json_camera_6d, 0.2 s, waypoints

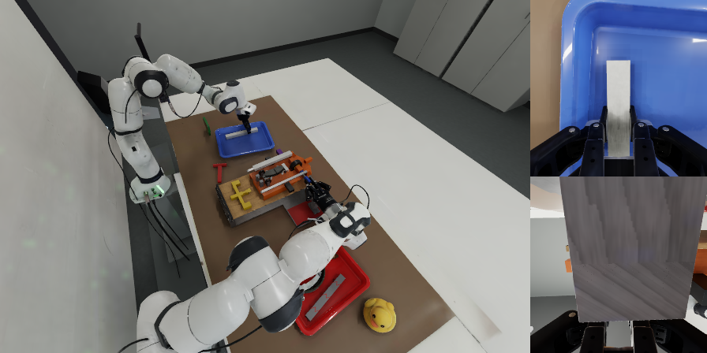R 202 21 1015, -47 -70 53, -88 37 -30, 21. L -108 -296 1403, 17 55 82, 35 74 -57, 25. Camera 951, 0 -61 -79
{"right": {"position": [0.202, 0.021, 1.015], "rotation": [-0.017, 0.609, 0.793, -0.881, 0.366, -0.299], "gripper": 0.021}, "left": {"position": [-0.108, -0.296, 1.403], "rotation": [0.923, -0.379, 0.068, 0.348, 0.744, -0.571], "gripper": 0.025}}

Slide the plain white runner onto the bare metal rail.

{"right": {"position": [0.202, 0.021, 1.015], "rotation": [-0.017, 0.607, 0.794, -0.881, 0.366, -0.299], "gripper": 0.000}, "left": {"position": [-0.110, -0.296, 1.402], "rotation": [0.924, -0.376, 0.072, 0.347, 0.744, -0.570], "gripper": 0.000}}
